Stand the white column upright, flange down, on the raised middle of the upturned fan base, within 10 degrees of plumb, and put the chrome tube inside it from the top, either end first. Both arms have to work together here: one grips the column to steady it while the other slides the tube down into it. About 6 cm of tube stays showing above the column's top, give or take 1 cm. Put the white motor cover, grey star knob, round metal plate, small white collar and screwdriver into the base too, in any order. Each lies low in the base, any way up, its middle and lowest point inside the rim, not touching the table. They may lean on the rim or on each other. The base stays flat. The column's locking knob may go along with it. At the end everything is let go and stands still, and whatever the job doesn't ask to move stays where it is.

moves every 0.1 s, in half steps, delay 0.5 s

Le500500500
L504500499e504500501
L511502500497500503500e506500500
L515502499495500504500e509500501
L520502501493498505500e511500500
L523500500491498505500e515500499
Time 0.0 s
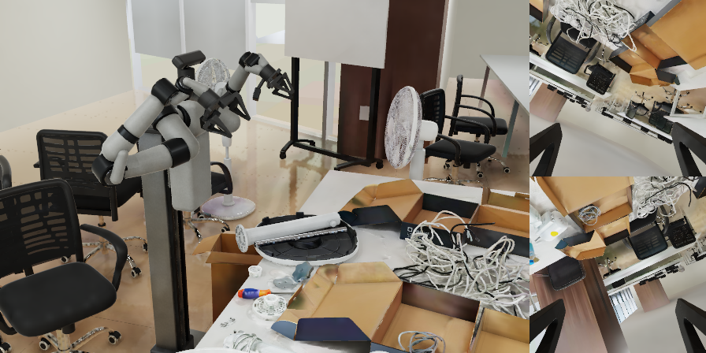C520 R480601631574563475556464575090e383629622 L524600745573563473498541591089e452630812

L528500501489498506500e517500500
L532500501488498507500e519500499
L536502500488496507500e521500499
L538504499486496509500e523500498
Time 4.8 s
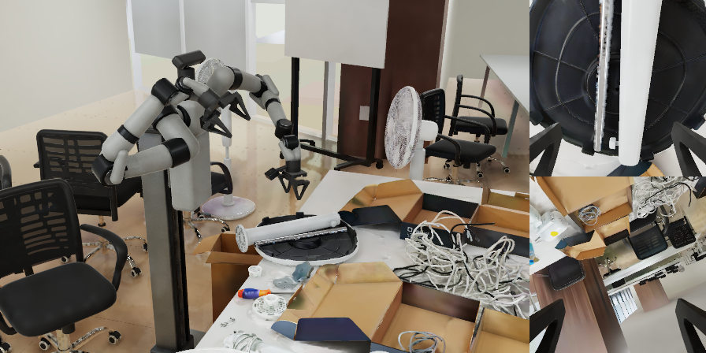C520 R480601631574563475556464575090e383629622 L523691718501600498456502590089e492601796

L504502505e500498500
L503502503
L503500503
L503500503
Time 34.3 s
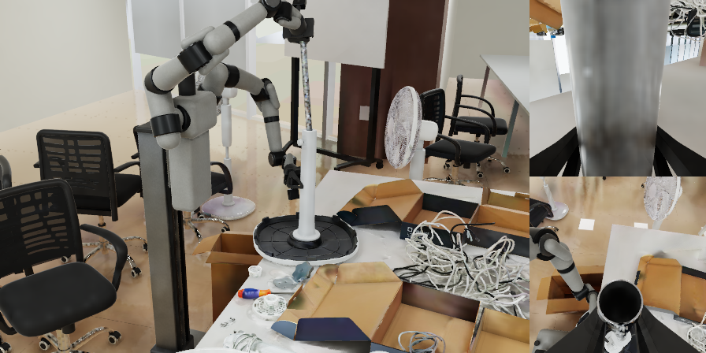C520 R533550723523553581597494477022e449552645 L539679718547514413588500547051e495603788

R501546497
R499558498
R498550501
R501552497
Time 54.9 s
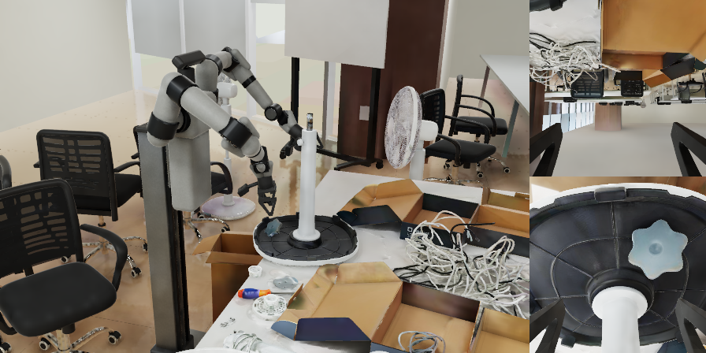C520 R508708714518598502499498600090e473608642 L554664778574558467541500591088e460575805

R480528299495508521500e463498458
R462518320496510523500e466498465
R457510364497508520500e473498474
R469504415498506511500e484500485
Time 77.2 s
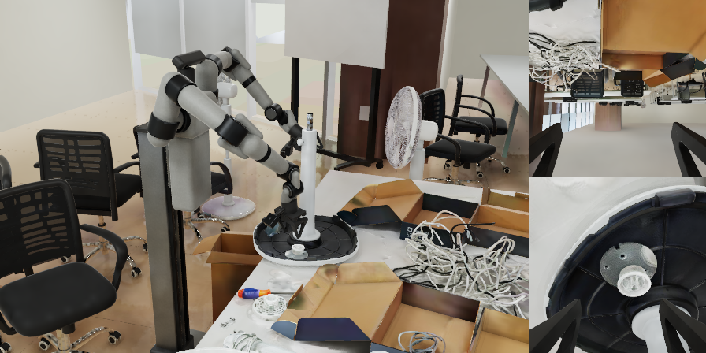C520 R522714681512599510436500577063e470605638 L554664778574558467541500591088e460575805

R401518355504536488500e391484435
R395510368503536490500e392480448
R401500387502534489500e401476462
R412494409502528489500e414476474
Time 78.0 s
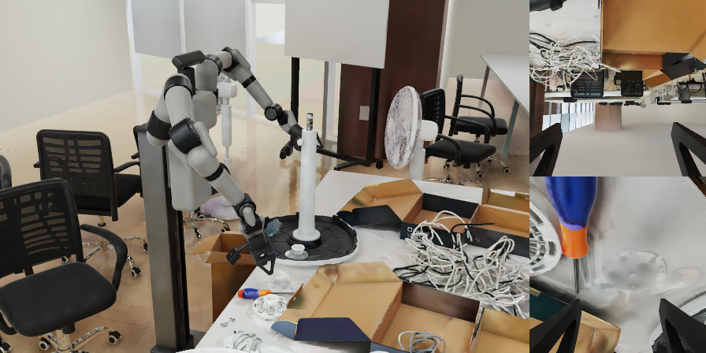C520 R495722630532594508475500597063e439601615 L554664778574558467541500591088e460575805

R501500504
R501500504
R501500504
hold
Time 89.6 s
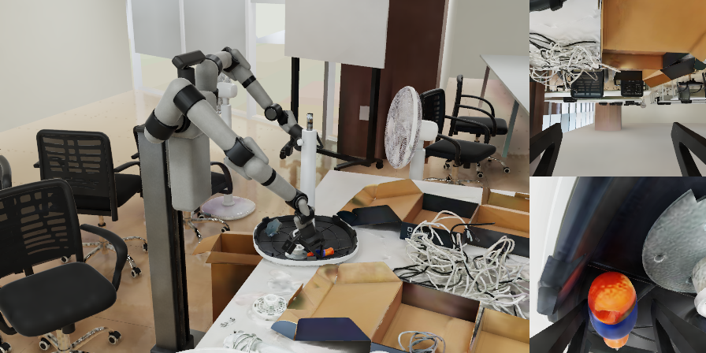C520 R544735685533594512452505588050e477624654 L554664778574558467541500591089e460575805

R494444424
R487466430e477470455
R490478448
R494490479
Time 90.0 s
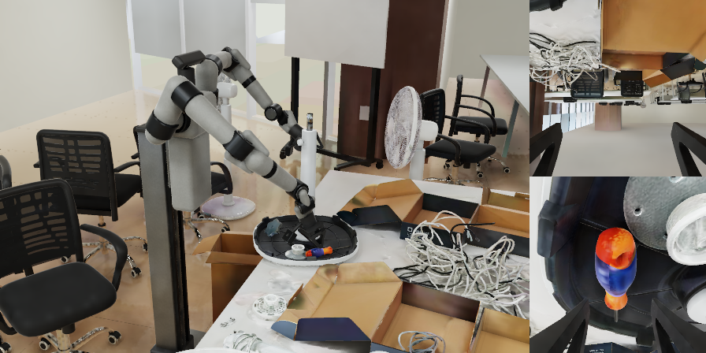C520 R545722687534593515452504588050e476617649 L554664778574558467541500591089e460575805

R497496499
R498498507
R500500506
R500500506
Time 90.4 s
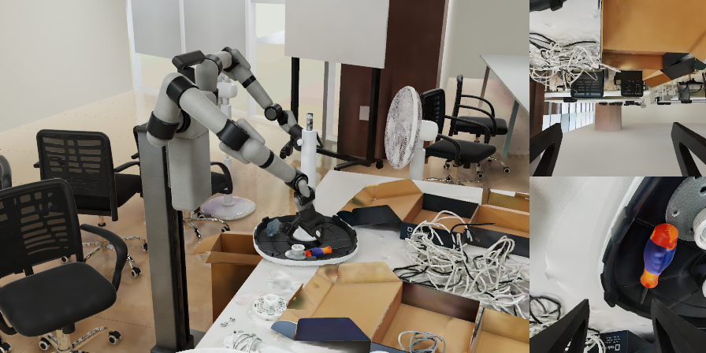C520 R543714672534593512453506588050e473609641 L554664778574558467541500591089e460575805

hold
R498502494503502501500e496502495
R492506471506514500500e486504479
R482510438509532501500e470504460
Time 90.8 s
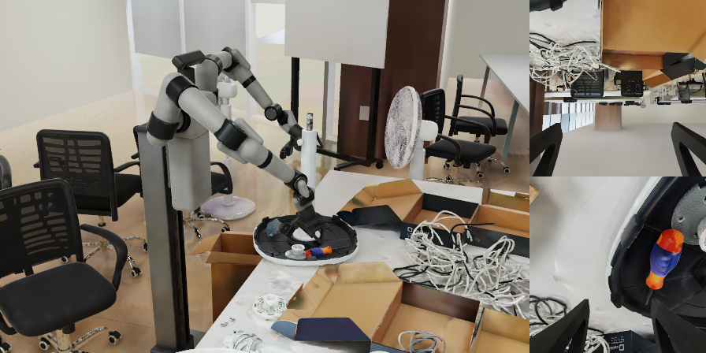C520 R543713672534593512453506588050e472608639 L554664778574558467541500591089e460575805

R465520398509552501500e450506439
R453520370509564501500e434504428
R437518355510572503500e422500426
R422516339506578506500e413494430
R406512334503580508500e407490438
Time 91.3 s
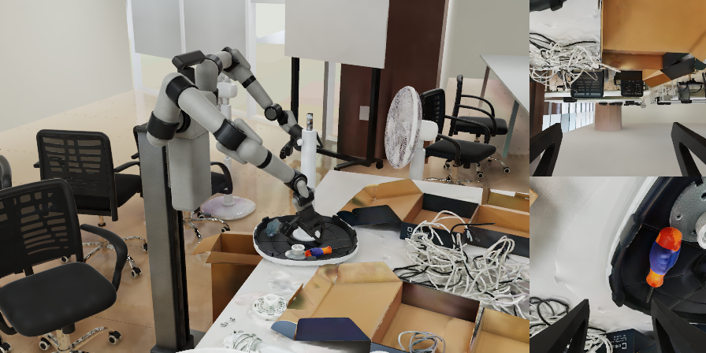C520 R541713668534593512461502592050e468608635 L554664778574558467541500591089e460575805

R396506344499578509500e408484446
R393502362498572511500e415482459
R401498387498560511500e425482470
R421496416498546507500e442484481
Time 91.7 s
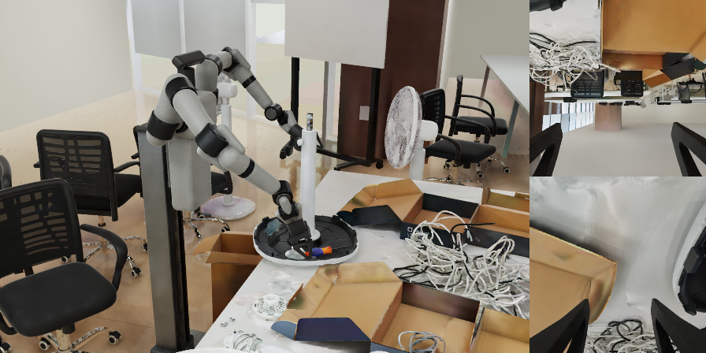C520 R529717640534594501510495599050e455607622 L554664778574558467541500591089e460575805

R450498450499528504500e464490490
R478500480499512503500e486496497
hold
R505500507
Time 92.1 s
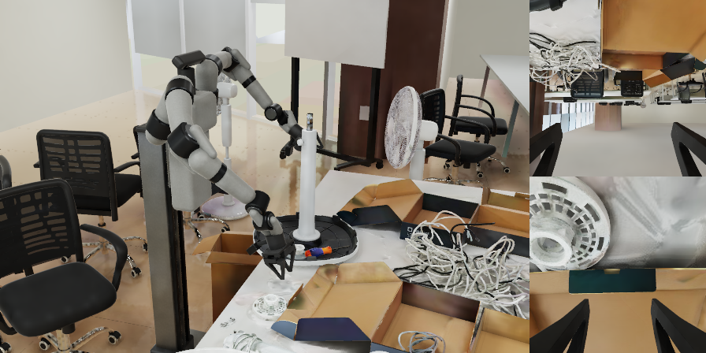C520 R507717611522596484560499580050e438604613 L554664778574558467541500591089e460575805

R505502502
R503502503
hold
hold
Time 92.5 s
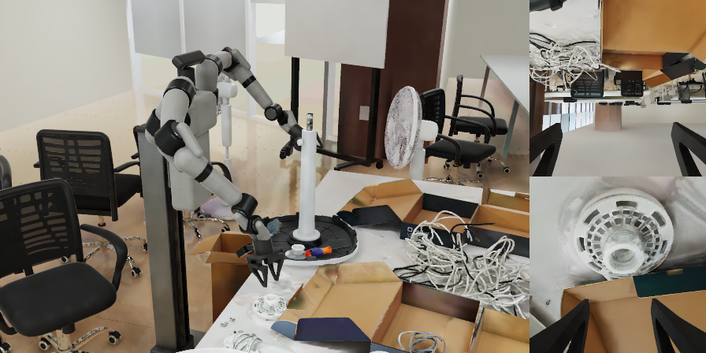C520 R501716606518597482567501574050e433602611 L554664778574558467541500591089e460575805

hold
R504528499500500500515
R505556496500500500515
R501576497500498500512
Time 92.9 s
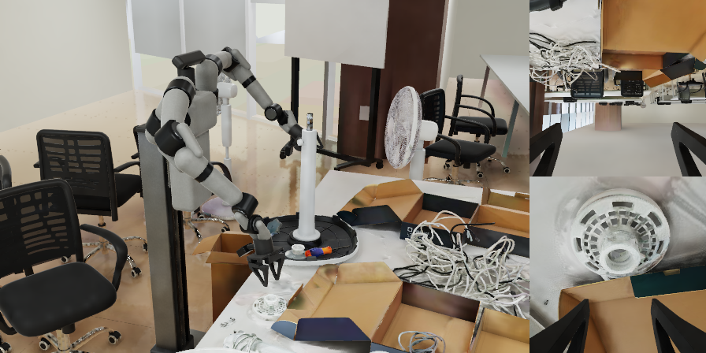C520 R502716606519597482567501574050e433603611 L554664778574558467541500591089e460575805

R498576501502498499505
R501558502
R503544501
R504522501499500498460
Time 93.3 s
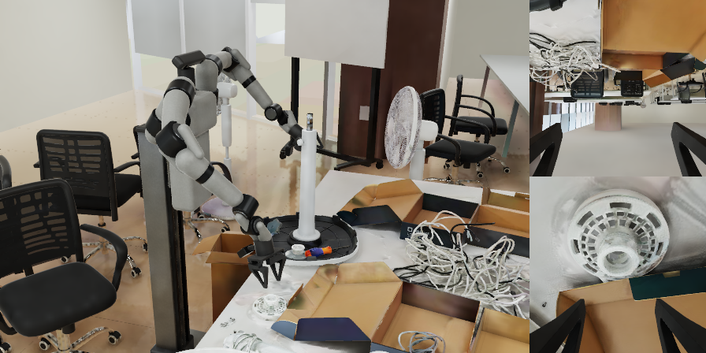C520 R502723605518597481568501574064e436607612 L554664778574558467541500591089e460575805

R506506500499500498460
R504500499499500498460
R503498497499500498460
R503498497497500499460
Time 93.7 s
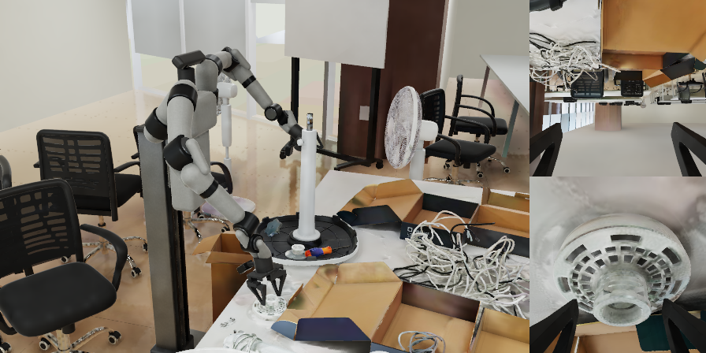C520 R501734606518597483567501574068e438614613 L554664778574558467541500591089e460575805

R502500495498500501460
R486498507
R471496519
R463484526
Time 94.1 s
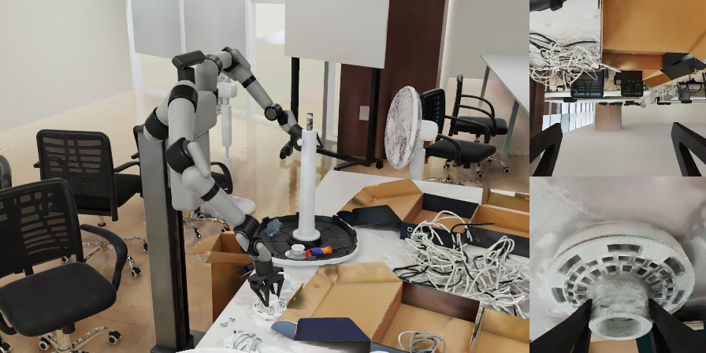C520 R502734606519597482568500574043e439616614 L554664778574558467541500591089e460575805

R459470511
R472436506
R483412511
R496418512
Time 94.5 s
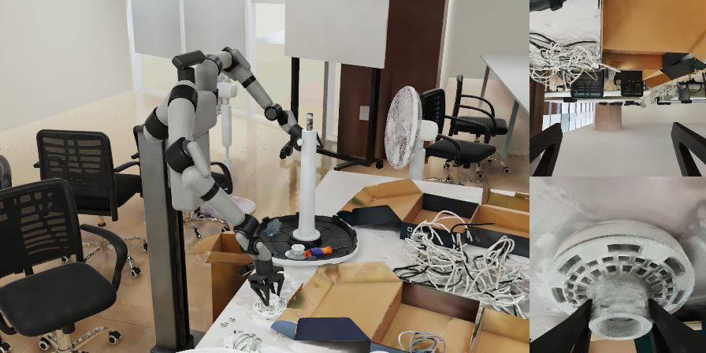C520 R501734609520597483567500574043e437614613 L554664778574558467541500591089e460575805

R501436508
R497470503
R496492499
R498500494
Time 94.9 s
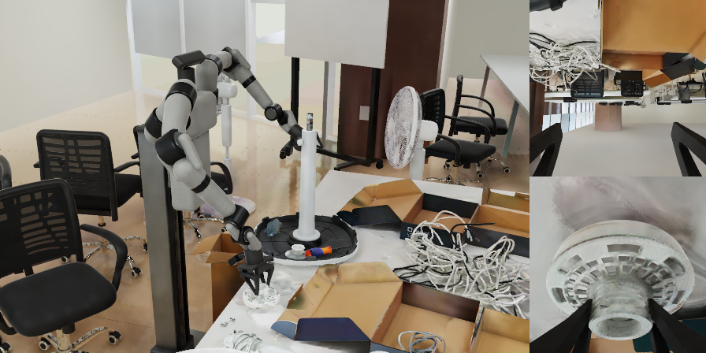C520 R493724615518597484567500575043e432607611 L554664778574558467541500591089e460575805

R496502495
R496502495
R496500495
R496500495
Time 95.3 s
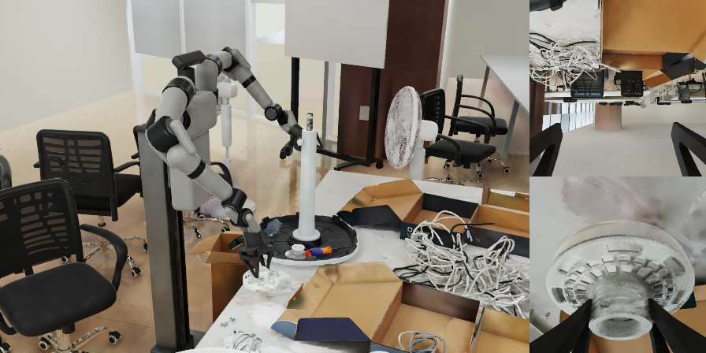C520 R494716616520597483567500575043e428600611 L554664778574558467541500591089e460575805

R497502497
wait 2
R503498526499490498490
R507494555499480498490
R511492577502474499490
R519488576502474499490
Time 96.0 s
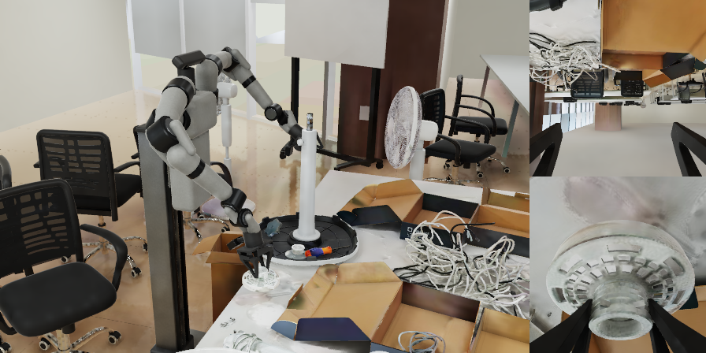C520 R494716616519596482567500575043e428600611 L554664778574558467541500591089e460575805

R517488577500474500490
R510492579500472500490
R509494582500472500490
R510492579500472500490
R512492581501472502490
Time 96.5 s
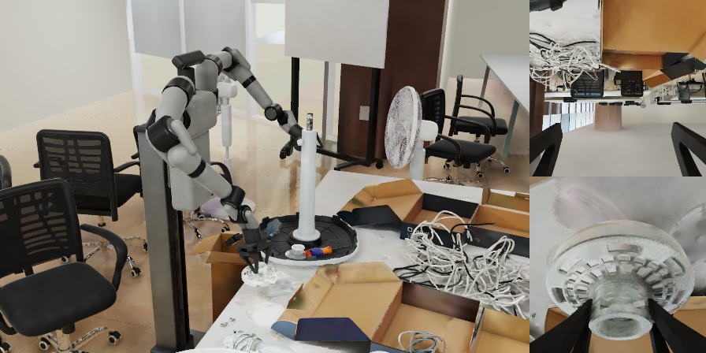C520 R495714628522596485556500583043e430600611 L554664778574558467541500591089e460575805

R510494579501474502490
R510494579500474500490
R507496583500472500490
R509498582500472500490
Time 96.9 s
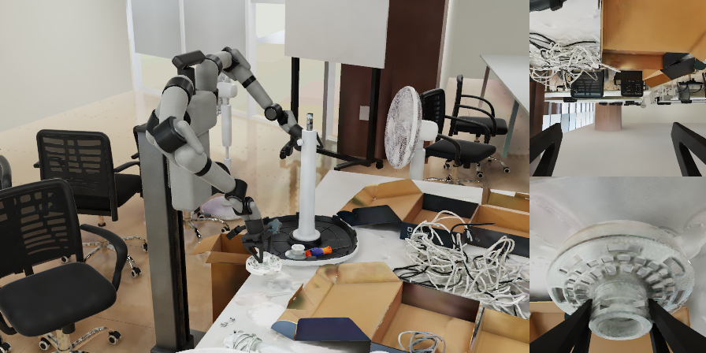C520 R497713643524596489540501591043e434601613 L554664778574558467541500591089e460575805

R510496581502474499490
R509498582503474501490
R506500581501474502490
R508502580500476500490
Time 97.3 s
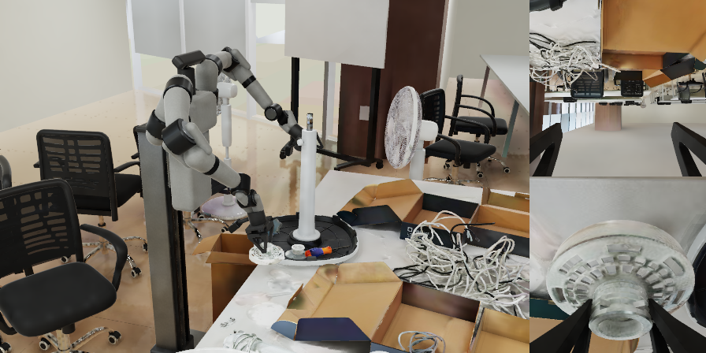C520 R499713658526596492525501597043e440603615 L554664778574558467541500591089e460575805

R508504580500476500490
R507506578500476500490
R509506578500476500490
R509504578500478500490
